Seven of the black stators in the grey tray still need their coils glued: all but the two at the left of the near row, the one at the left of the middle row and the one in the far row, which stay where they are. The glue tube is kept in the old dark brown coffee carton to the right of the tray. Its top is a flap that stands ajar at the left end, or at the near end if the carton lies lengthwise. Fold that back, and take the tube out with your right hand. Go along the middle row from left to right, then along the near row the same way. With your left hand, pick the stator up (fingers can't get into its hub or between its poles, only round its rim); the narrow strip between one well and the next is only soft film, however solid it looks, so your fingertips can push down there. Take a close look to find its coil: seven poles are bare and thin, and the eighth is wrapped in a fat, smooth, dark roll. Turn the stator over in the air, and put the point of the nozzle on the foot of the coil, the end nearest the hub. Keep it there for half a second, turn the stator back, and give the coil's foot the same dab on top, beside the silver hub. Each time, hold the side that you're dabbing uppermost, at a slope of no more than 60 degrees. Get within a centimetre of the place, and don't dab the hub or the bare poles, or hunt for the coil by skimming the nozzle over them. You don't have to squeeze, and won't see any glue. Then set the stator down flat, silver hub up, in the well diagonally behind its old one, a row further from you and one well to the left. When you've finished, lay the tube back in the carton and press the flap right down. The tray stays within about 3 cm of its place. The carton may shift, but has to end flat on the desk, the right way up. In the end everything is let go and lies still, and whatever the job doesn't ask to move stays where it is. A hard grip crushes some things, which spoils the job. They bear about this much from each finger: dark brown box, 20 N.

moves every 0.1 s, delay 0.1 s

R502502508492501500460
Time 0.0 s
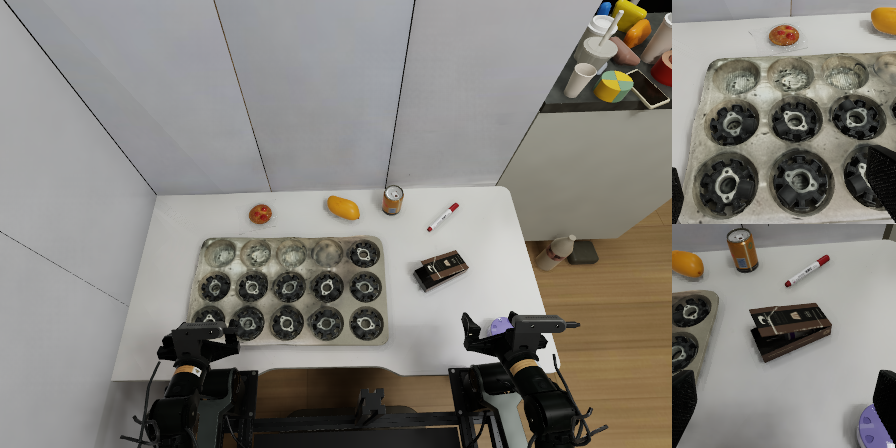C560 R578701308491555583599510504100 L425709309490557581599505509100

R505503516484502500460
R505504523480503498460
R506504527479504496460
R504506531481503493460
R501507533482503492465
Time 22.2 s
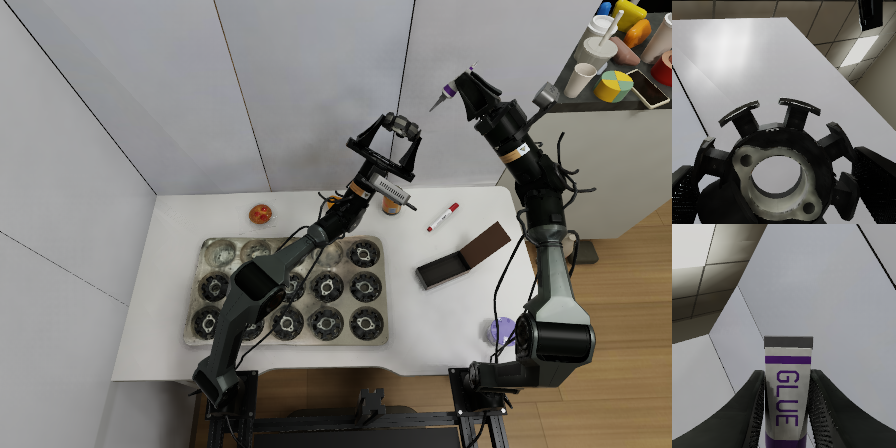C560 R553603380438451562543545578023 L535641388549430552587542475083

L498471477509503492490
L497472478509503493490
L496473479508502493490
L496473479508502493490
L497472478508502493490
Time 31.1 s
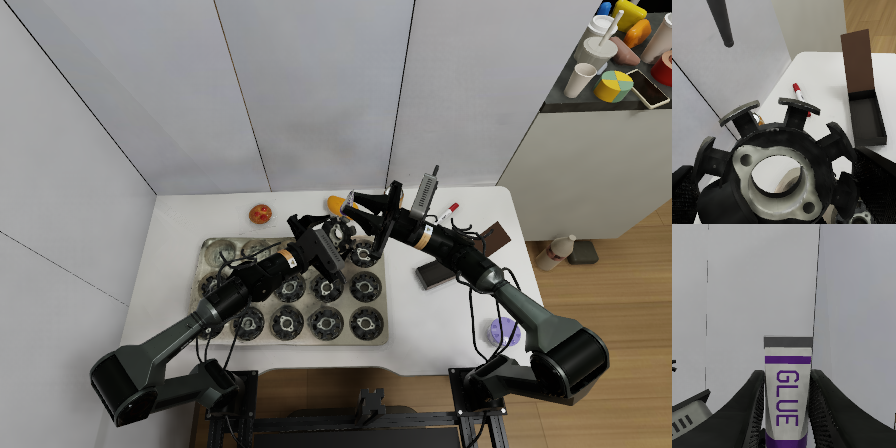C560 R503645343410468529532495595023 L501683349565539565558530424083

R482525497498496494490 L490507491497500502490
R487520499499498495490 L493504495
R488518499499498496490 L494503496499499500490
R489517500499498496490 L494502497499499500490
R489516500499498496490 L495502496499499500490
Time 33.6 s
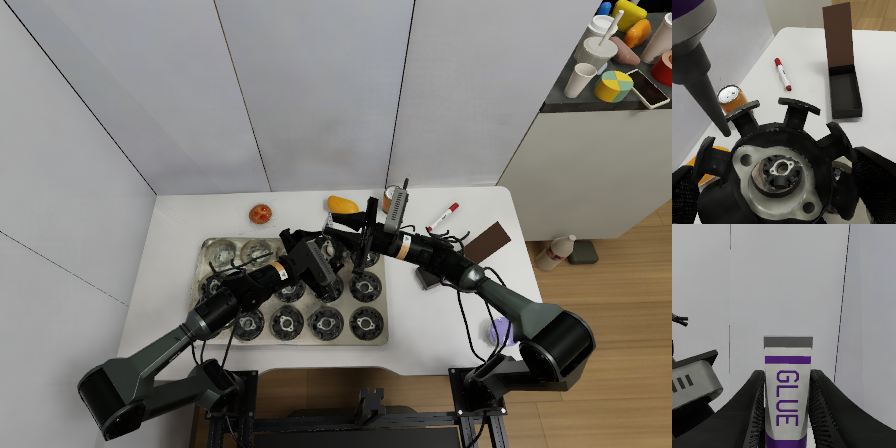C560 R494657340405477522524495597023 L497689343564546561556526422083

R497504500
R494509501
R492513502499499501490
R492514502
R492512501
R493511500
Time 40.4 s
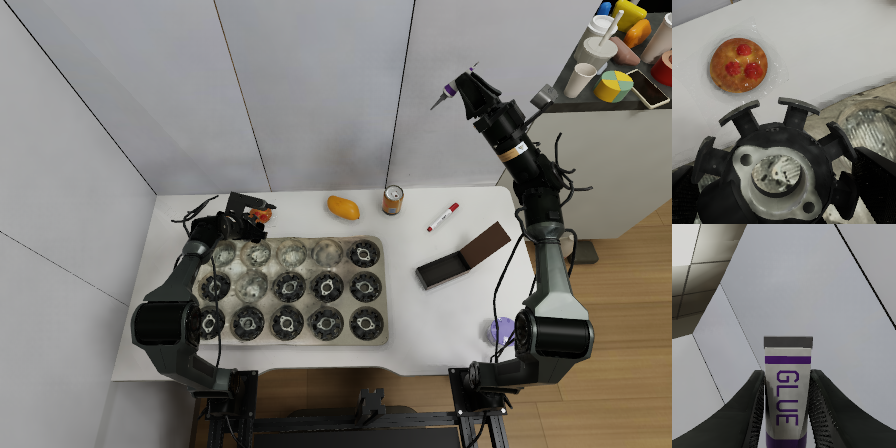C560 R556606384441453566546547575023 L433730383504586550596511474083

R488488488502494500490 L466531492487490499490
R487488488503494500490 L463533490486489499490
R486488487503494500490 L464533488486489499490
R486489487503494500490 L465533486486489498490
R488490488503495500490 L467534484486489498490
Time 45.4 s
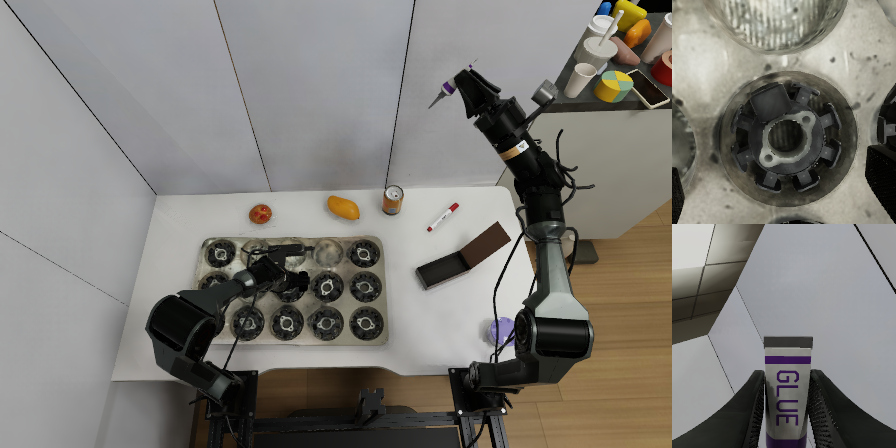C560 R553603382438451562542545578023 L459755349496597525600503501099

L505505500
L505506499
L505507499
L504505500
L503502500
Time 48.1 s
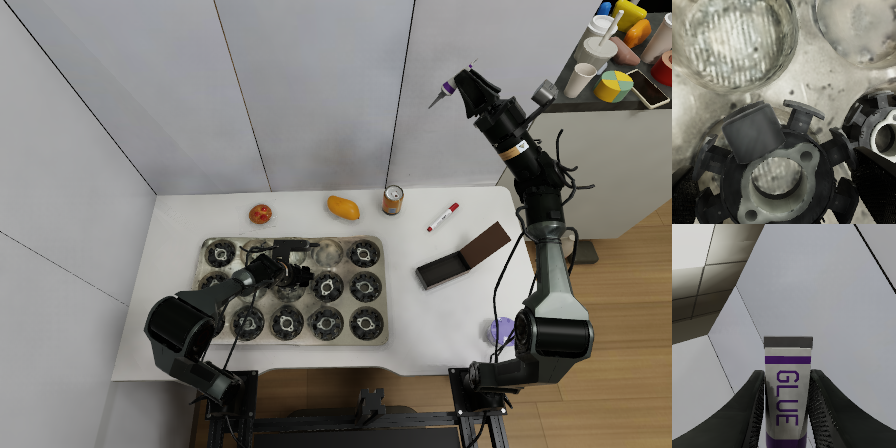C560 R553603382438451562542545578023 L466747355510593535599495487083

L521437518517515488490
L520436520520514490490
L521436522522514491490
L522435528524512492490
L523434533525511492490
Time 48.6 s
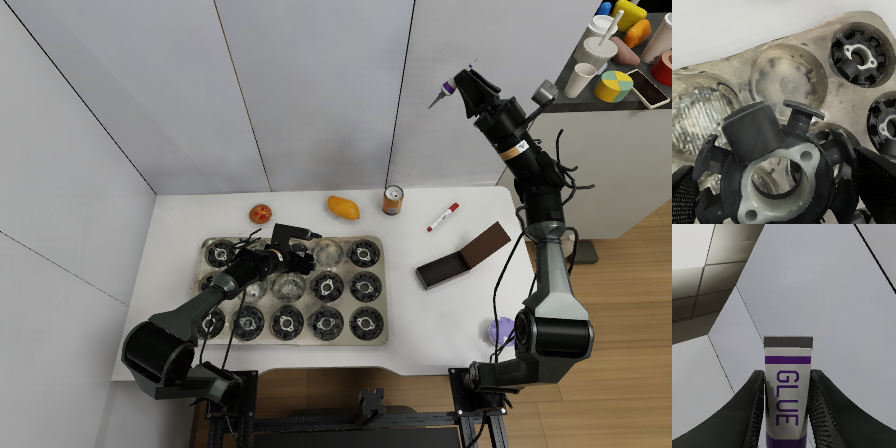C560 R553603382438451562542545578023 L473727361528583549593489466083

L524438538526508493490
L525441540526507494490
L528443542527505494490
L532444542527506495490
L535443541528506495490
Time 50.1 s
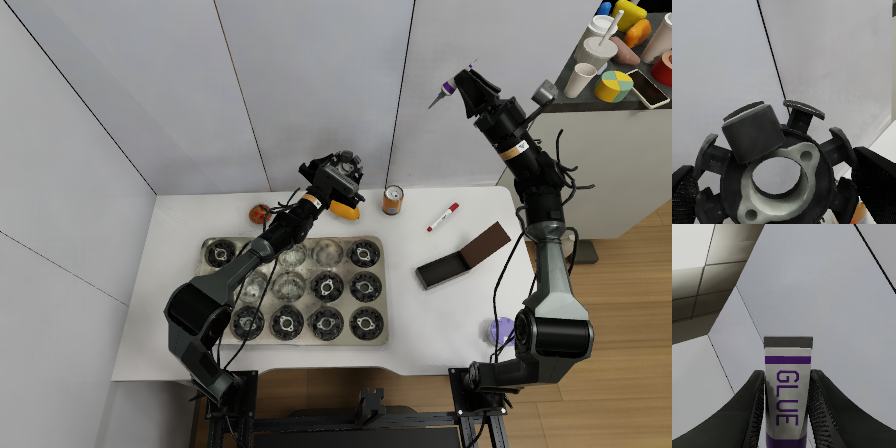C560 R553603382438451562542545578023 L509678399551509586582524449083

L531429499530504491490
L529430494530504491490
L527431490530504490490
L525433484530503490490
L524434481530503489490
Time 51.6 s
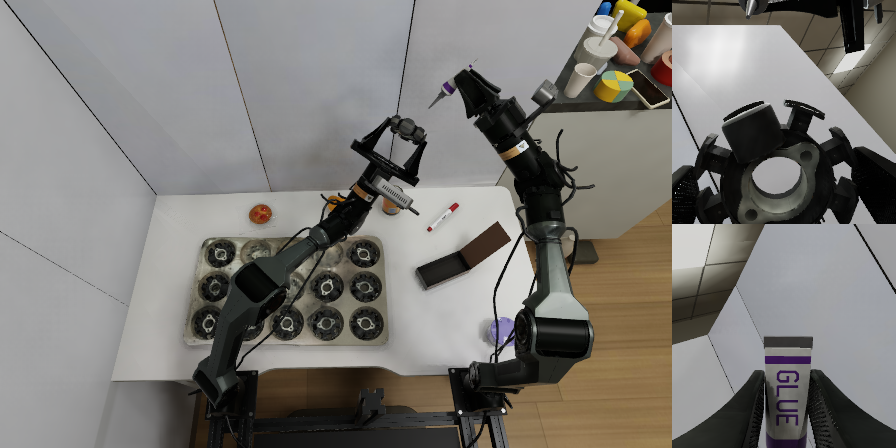C560 R553603382438451562542545578023 L537640386550430550587541472083

L496472481509501493490
L496473480509501493490
L497473479510501493490
L496474481509501494490
L495475483507501494490
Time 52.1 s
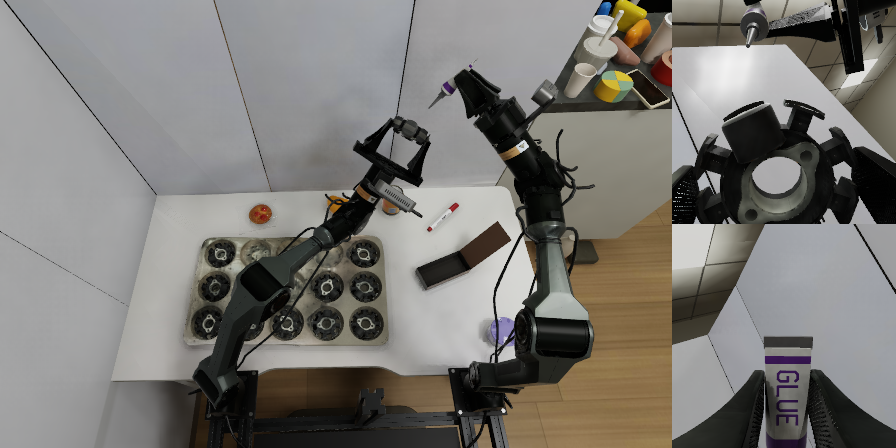C560 R553603382438451562542545578023 L538639383548425545588540474083

L494477485505501495490
L494477486505500495490
L494477487505500495490
L494477487505500495490
L494480489504501496490
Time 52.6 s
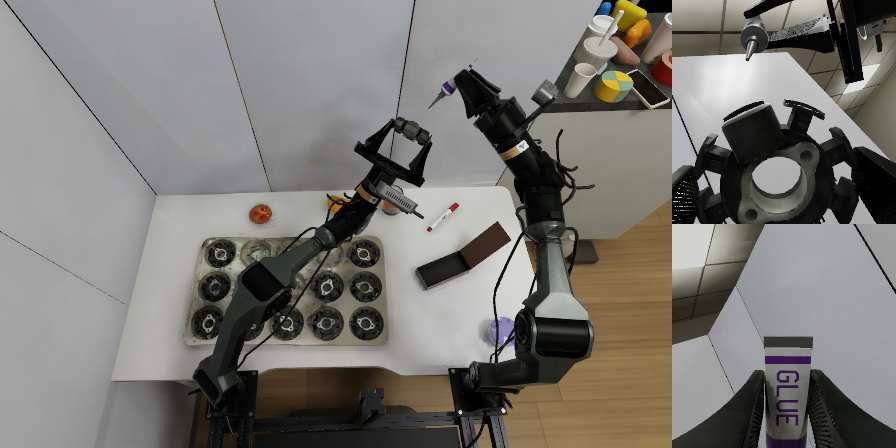C560 R553603382438451562542545578023 L538637381547423543588540475083

L494485492502500497490
L495490496
L497495498
hold
hold
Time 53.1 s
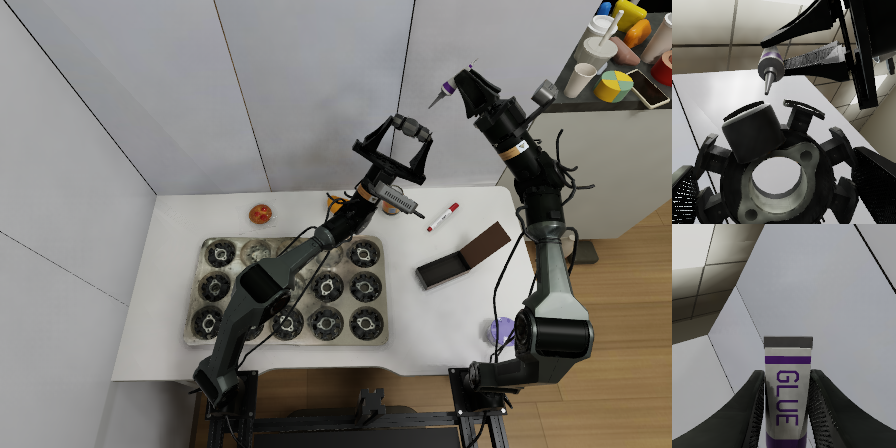C560 R553603382438451562542545578023 L537633379545421541589538475083

hold
hold
R496506504
R492511508
R492512509
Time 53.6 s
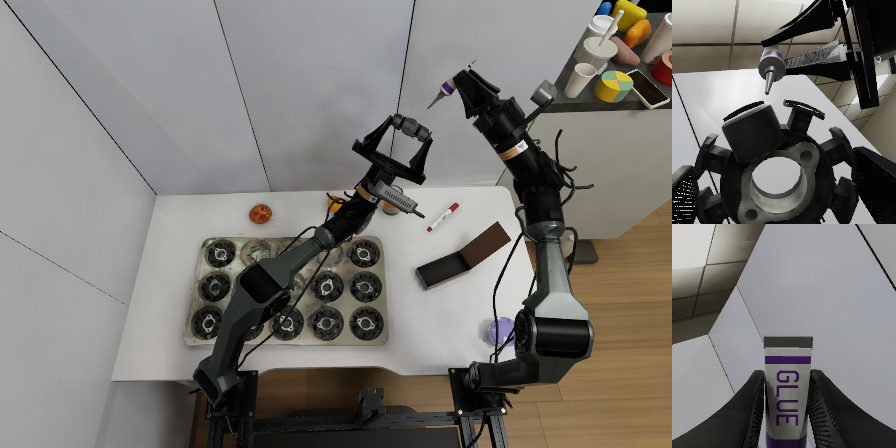C560 R552604381438451561542544579023 L537633379545421541589538476083

R492514508
R493515505
R494515504
R496511502
R496507498
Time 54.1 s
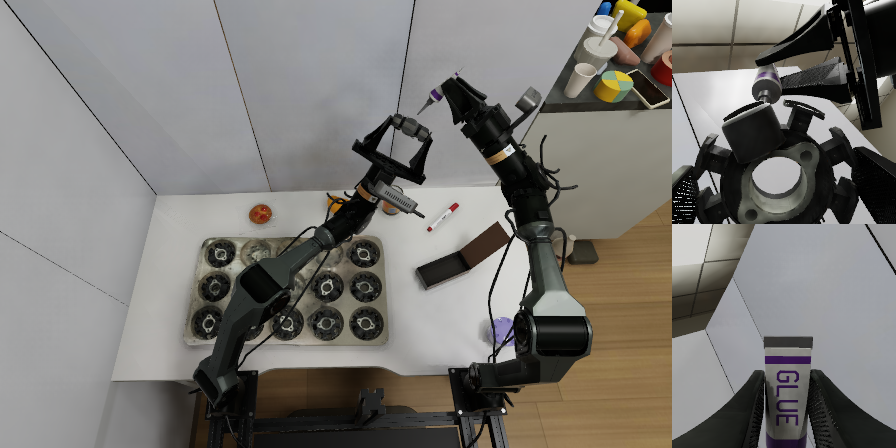C560 R549610383438452562542546578023 L537633379545421541589538476083

R496504495
R496504494
R496504494
R497503495
R498501497
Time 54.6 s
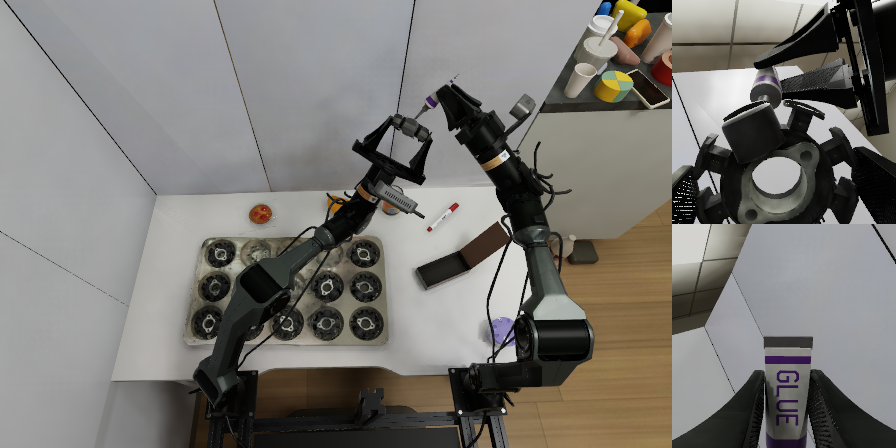C560 R547612382438452562543546578023 L537633379545421541589538475083

R499500498
R499500498
R499500498
R499500498
R499500498
R499500498
R499500499
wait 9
R504490502505503498490 L499499503496500503490
R508480506510506495490 L497499505492500505490
R506479506514507492490 L494501508486499509490
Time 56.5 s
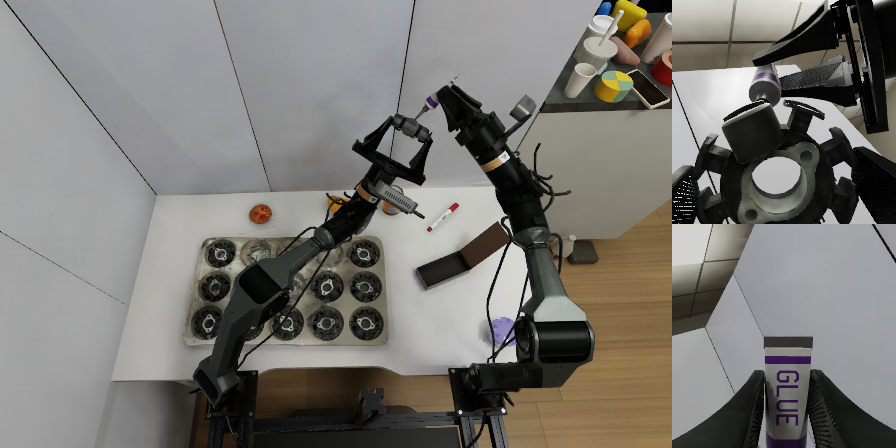C560 R547609381438450560543542580023 L537633379547423544588539475083

R504485507514509490490 L491504509483499511490
R499495505512509489490 L489509507480499512490
R496501503510509488490 L487513506479499512490
R491507498509507488490 L485518502479500512490
R487511494508506488490 L484521499479500512490
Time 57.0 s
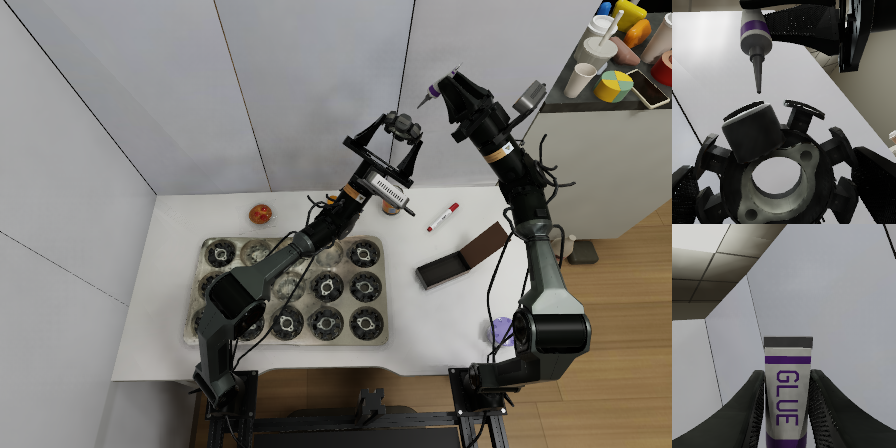C560 R546606380436448557554522581023 L532636381557447563582546465083

R482516488506504489490 L482525494479500512490
R479519484505503489490 L480527492480500511490
R477520481505502490490 L479528489481501510490
R477521479504501490490 L480529487482501510490
R477522479504500491490 L480529486483501509490
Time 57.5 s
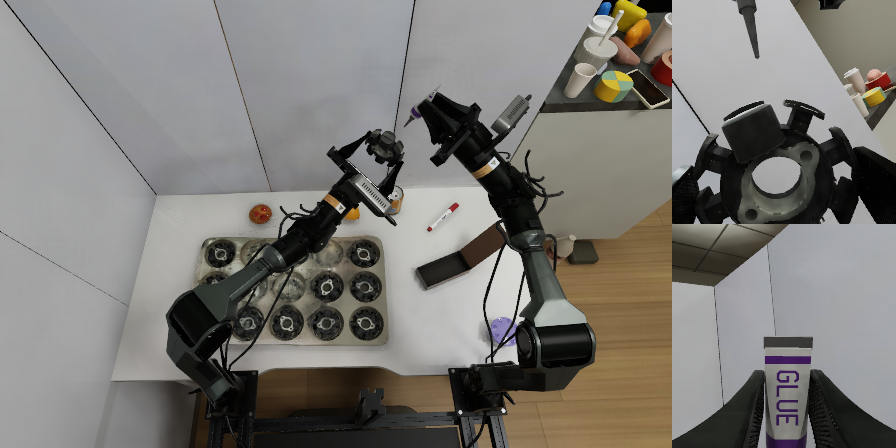C560 R536613373430453553556509582023 L524647377563477574574547451083

R477522479503499491490 L481528485484501508490
R477522479503499491490 L481527484485501507490
R477522479503498492490 L481527483486501506490
R477523480503497492490 L481527482487500506490
R477524481503497493490 L482527482487500506490
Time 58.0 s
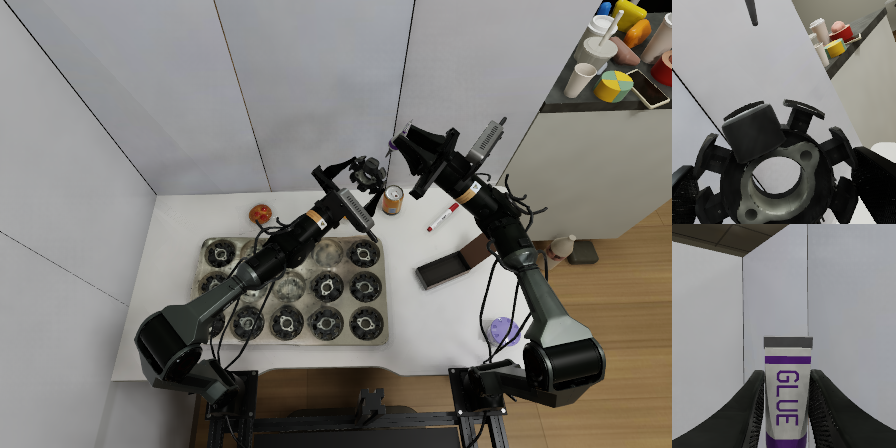C560 R526623362422459547552501586023 L516659369566501575568543440083

R477525481502496493490 L482527482488501506490
R477524481502496493490 L484527480489501506490
R477524482502496493490 L484526480489501506490
R477525482502496493490 L484526480489501506490
R477527483501495492490 L483526480489501506490
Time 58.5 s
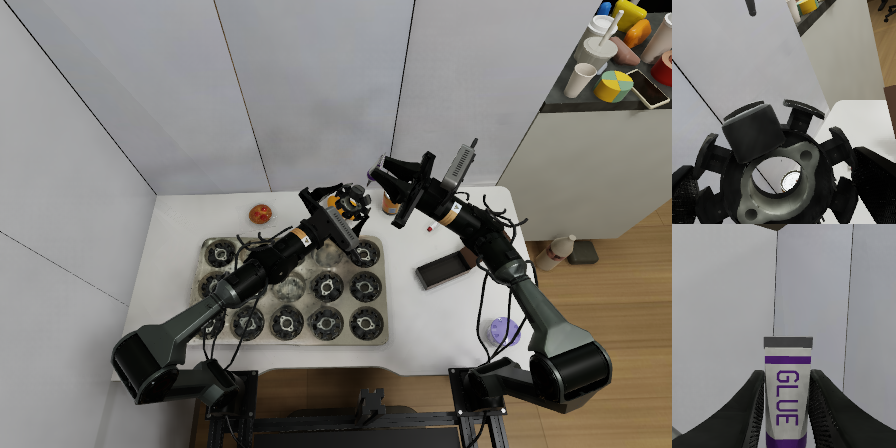C560 R515633353415466539543496590023 L508670360566520572562538432083

R477528484501495493490 L483526480489501505490
R477528484501495493490 L484525481490501505490
R477529485501495493490 L485525481490501505490
R477529487500495493490 L485524481491501505490
R476531488500494493490 L485524481491501505490
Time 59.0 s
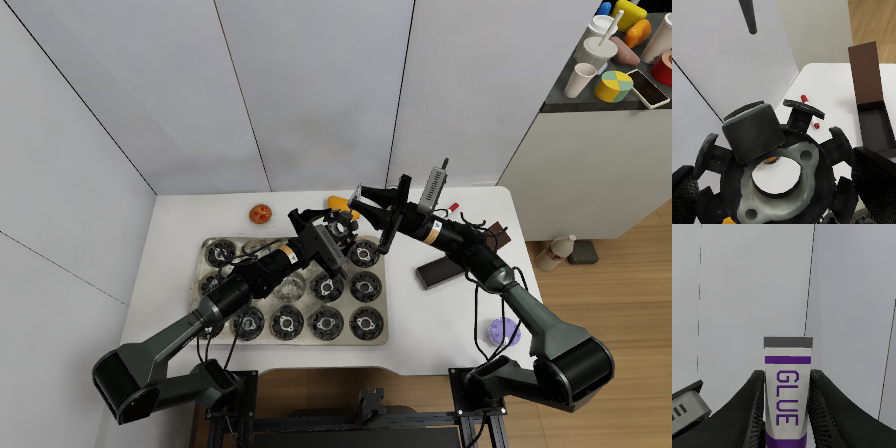C560 R505644343408474529532492594023 L501681349565537566558532425083

R476534490499494492490 L485524481491501504490
R477535491499495492490 L487522482491500504490
R484526495500497494490 L491515488494500503490
R489521500500499496490 L496508496497500501490
R491518504 L500503500
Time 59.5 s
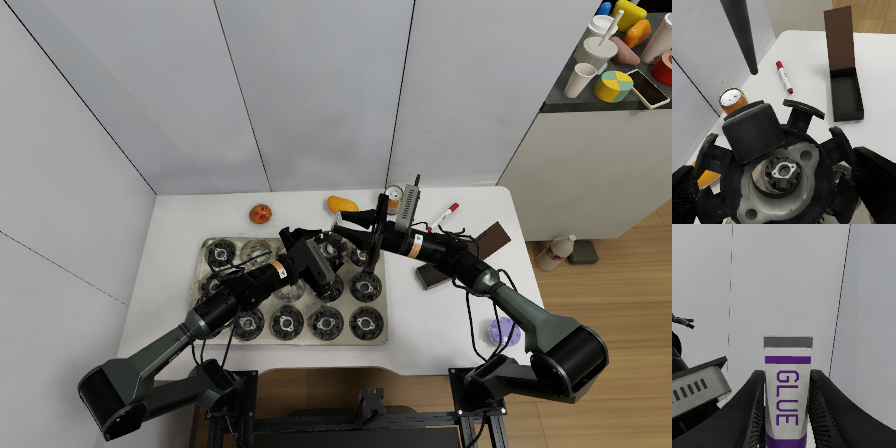C560 R498653338405480522524491597023 L497688343564546561556526421083

R492519506 L501501502
R492519506 L500500503
R495513507 L500500503
R496512507 L501500502
R496511507 L501500502
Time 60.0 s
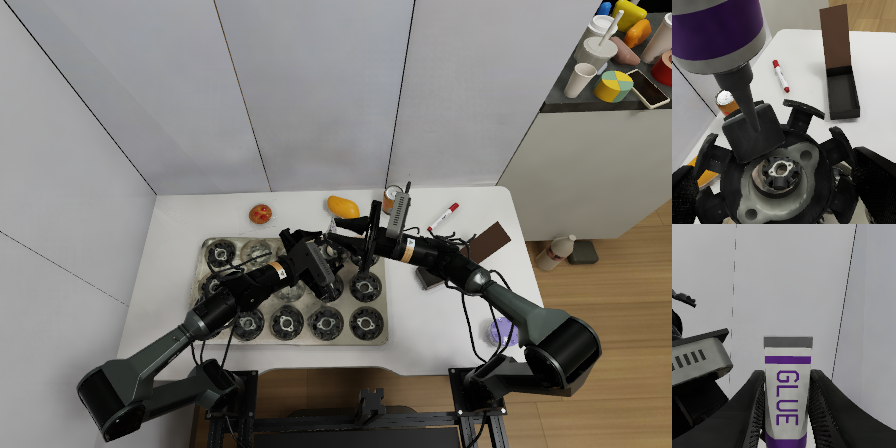C560 R496659338404481521523490597023 L497688342565546561555526421083

R496512506 L500500502
R497509506 L500501502
R500508507
R502508509
R503509510
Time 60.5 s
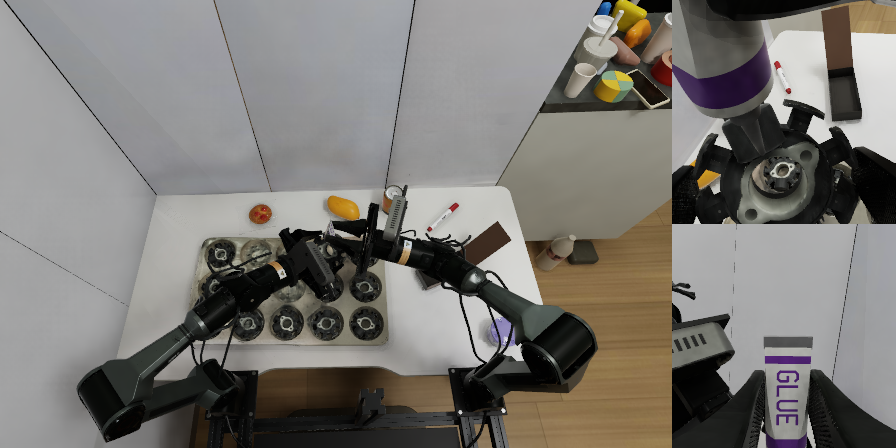C560 R495662338404481521523491597023 L497688343565545561556527421083

R504510511
R504508511
R503506509
R502505508
R501505507
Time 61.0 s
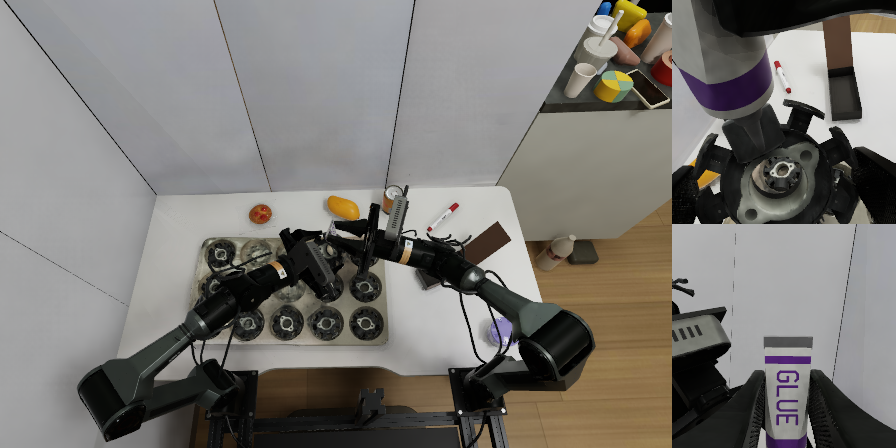C560 R495663339404481521523491597023 L497688343565546561556527421083

R501505507
R501505507
R501504507
R501503506
R501503506 L500498500
R501502505 L500498500
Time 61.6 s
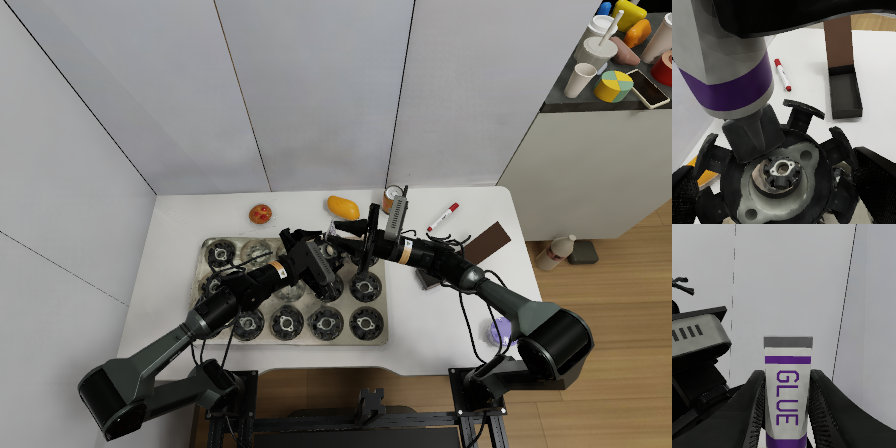C560 R495663340404480521523491597023 L497689343564546561556526421083

R501502505 L500498500
R501502504 L500497499
R501501504 L500498499
R501502504 L500498499
R501502503 L500498499
R501501503 L500498500
R501501503 L500498500
R501501503 L500498500
R501501502
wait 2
R502487498
R504473494
R510463496499501501490 L496506508497497501490
R514457494498500502490 L492513516494493503490
R513461491497498503490 L492517518493493504490
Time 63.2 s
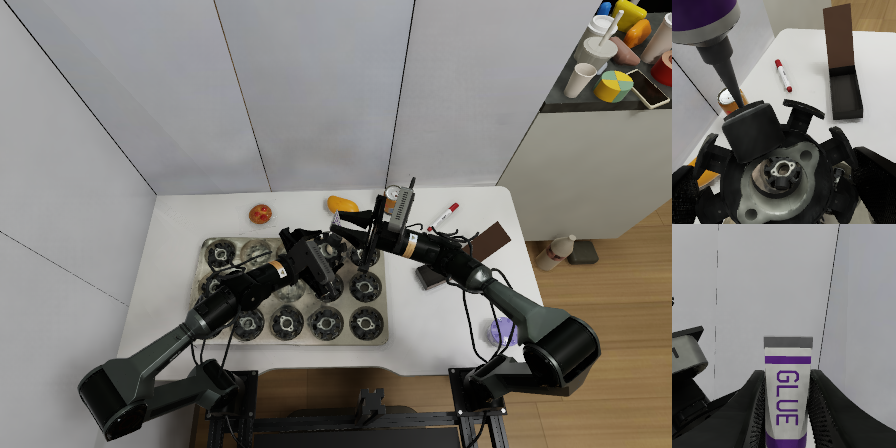C560 R499656344406483529531490595023 L496688345563546562558525422083

R511463495495497506490 L489526522490491505490
R510466503494498508490 L486533525489490506490
R512467508493499509490 L482535527487488506490
R513468510493499510490 L480536527486487506490
R513469511492499510490 L478536526486487506490
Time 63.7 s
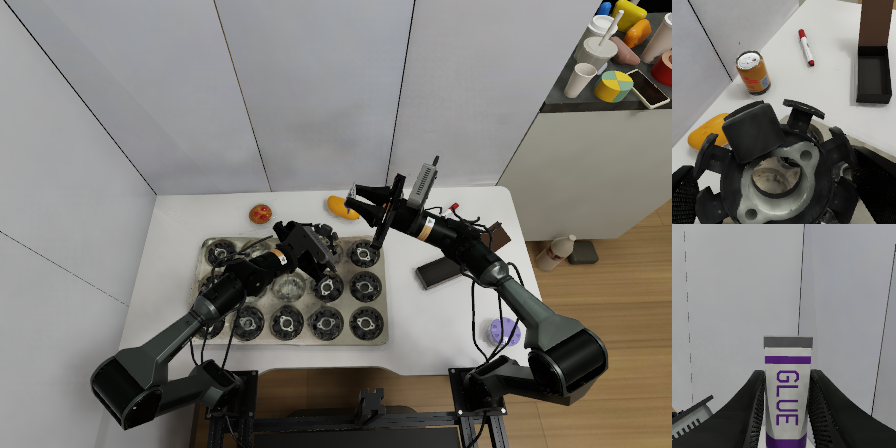C560 R507645352410478537539499592023 L490697355551557564568519429083

R513470512492498510490 L477536525486487506490
R514469511492498511490 L475536523487487505490
R515469510493498511490 L474536521487487505490
R515469508494498511490 L473536520487487505490
R516469508494498511490 L472536519486487505490
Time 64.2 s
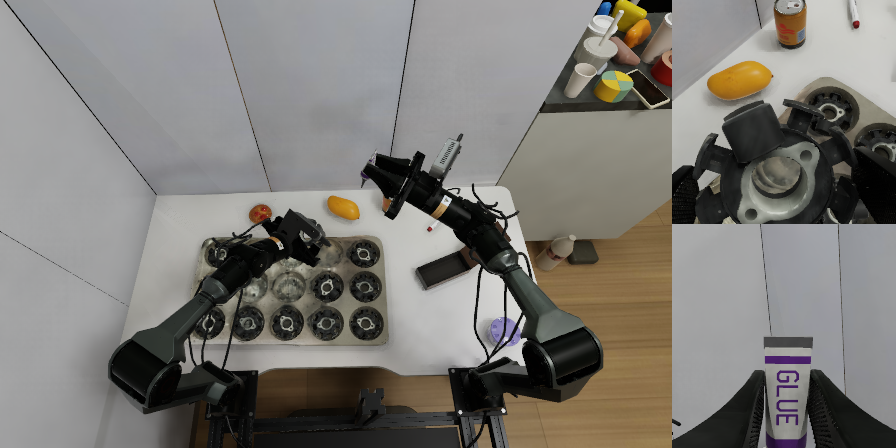C560 R517635364416472547545512588023 L479709365536569562580511441083

R516468507494498511490 L470536517486487505490
R517468507494497512490 L469536516486487504490
R518468506494497512490 L468536513486486504490
R518469505494497512490 L468536512486486504490
R518469503495497512490 L467536510486486504490
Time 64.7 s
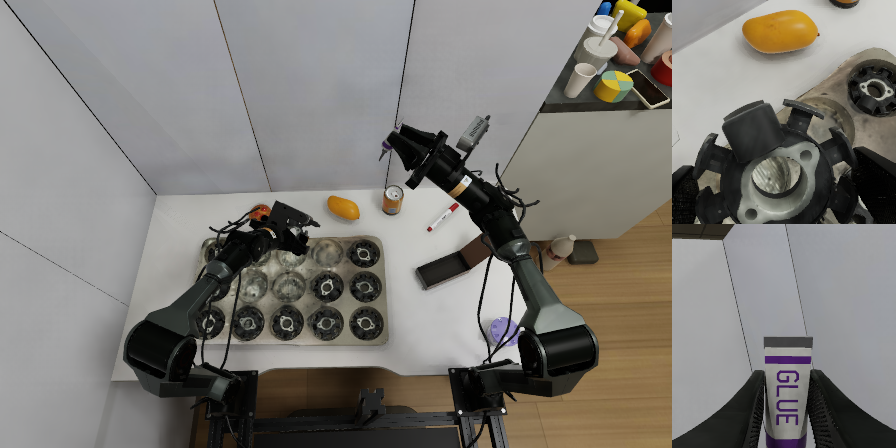C560 R530624374425465556550525583023 L466721374521580555590505458083

R519469502495496512490 L465536509486486504490
R519469501496496512490 L464535506486486504490
R519468500496496512490 L464535505486486504490
R520468499497496512490 L465535502487487503490
R521468499497496512490 L466534500487487503490
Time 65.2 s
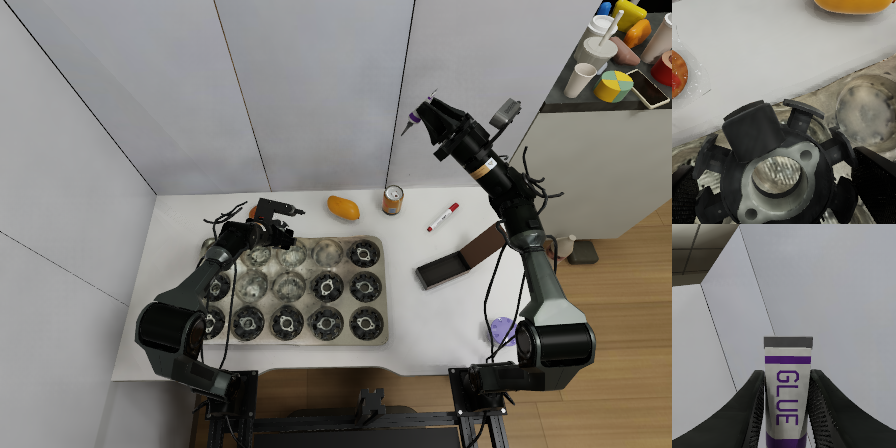C560 R542615380432459561550535579023 L453731378510588547596503474083

R513474496497495510490 L474527498489490503490
R513474494497495510490 L474526497489490503490
R516472494498495510490 L472527496489490503490
R513475493499494509490 L475525495490491503490
R502483491499493506490 L473529493489490503490
